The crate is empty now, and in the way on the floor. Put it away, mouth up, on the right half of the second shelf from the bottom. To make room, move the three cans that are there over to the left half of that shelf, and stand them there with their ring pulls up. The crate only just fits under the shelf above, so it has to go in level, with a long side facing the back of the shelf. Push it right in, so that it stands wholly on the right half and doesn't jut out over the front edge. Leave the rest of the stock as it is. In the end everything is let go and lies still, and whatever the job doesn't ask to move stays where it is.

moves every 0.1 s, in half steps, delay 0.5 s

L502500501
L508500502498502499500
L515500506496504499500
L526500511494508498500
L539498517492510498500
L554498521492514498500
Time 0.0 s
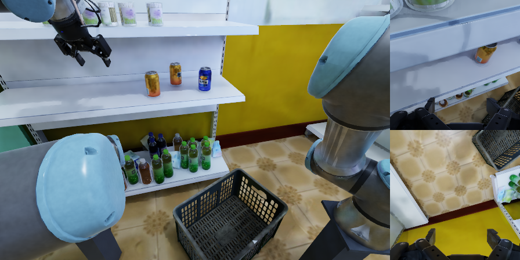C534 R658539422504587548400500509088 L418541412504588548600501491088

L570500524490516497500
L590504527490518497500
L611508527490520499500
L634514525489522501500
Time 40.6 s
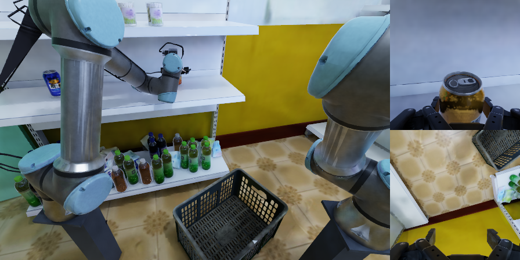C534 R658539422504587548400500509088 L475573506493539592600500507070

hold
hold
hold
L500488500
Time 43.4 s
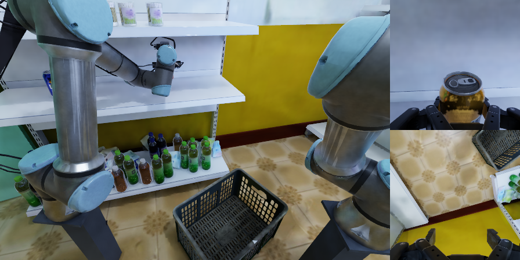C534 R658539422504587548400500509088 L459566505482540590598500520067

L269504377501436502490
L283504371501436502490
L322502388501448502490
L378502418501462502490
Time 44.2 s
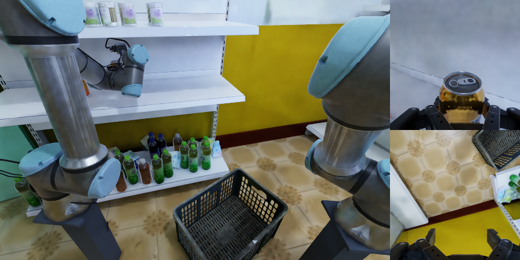C534 R658539422504587548400500509088 L399566485438540567573500568067

L497502497
hold
hold
hold
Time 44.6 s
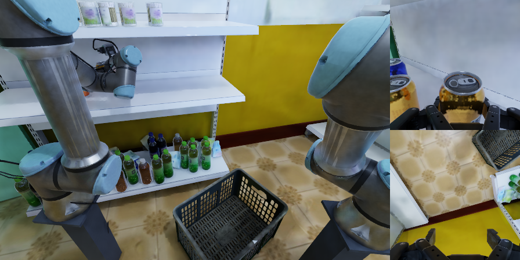C534 R658539422504587548400500509088 L388566477430539560565500576067

hold
L501512502
L501534502
L501546502
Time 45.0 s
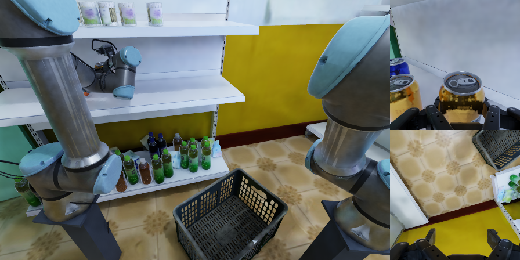C534 R658539422504587548400500509088 L387566476429539559564500577067

L502542501
L502530501
L500518500
L500510500
L500506500
L500504500
hold
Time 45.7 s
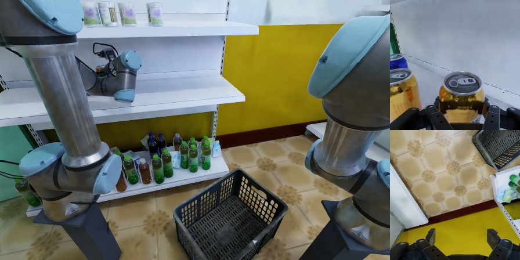C534 R658539422504587548400500509088 L387570476429539559564500577067

L500502500500500500522
L500500500500500500522
L500500500500500500522
L500500500500500500522
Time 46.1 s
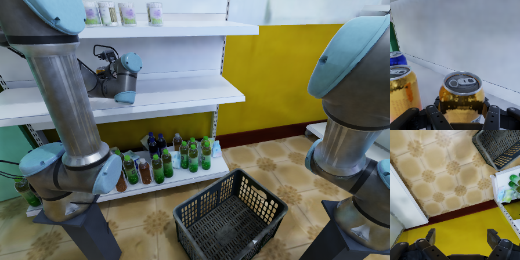C534 R658539422504587548400500509088 L387572476429539559564500577067

L500500500500500500517
hold
hold
hold
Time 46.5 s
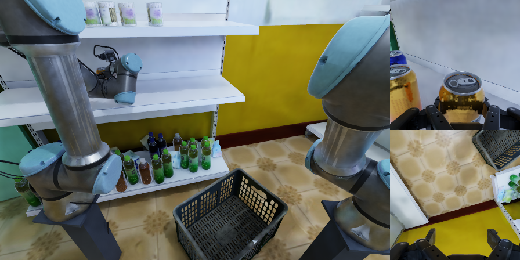C534 R658539422504587548400500509088 L387572476429539559564500577069

hold
hold
hold
hold
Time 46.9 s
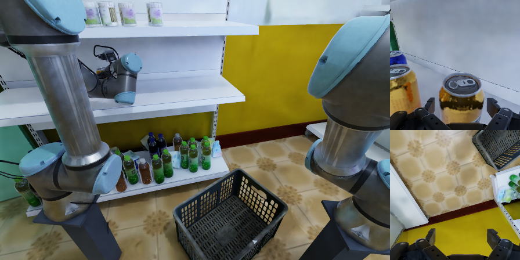C534 R658539422504587548400500509088 L387572476429539559564500577088

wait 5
L518492488
L553476461
L583456432
L590450423
L572458437
L545472457
L526484474
L512492487
L506496493
L503498497
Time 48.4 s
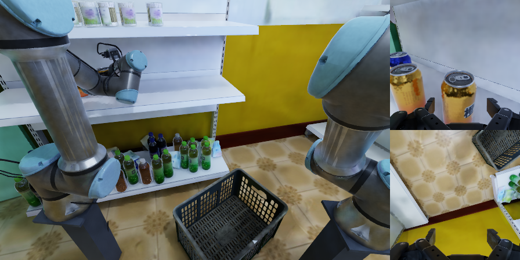C534 R658539422504587548400500509088 L395568471429539559564500577088

hold
hold
hold
hold
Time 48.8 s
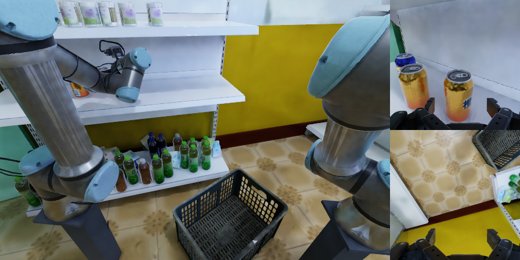C534 R658539422504587548400500509088 L399566467429539559564500577088

hold
L507502498
L529508492500504494500
L562518480499508487500
L600530462497512481500
L633544440493516473500
L660554412491520466500
L672564382487520463500
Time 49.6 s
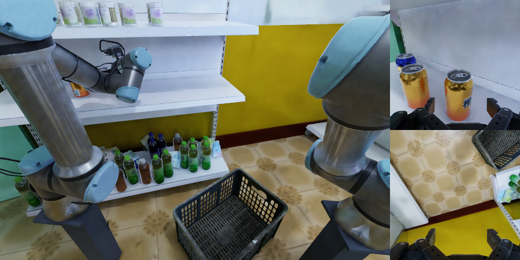C534 R658539422504587548400500509088 L399566466429539559564500577088

L674570351486518463500
L663574325483516464500
L644574305480512467500
L617570298481508472500
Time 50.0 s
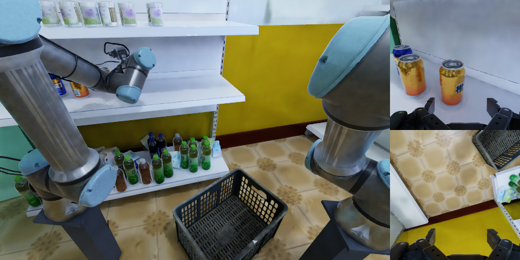C534 R658539422504587548400500509088 L410569462435544562567496574088

L589562301481504478500
L560554315482502483500
L537542344485500487500
L520532383490500493500
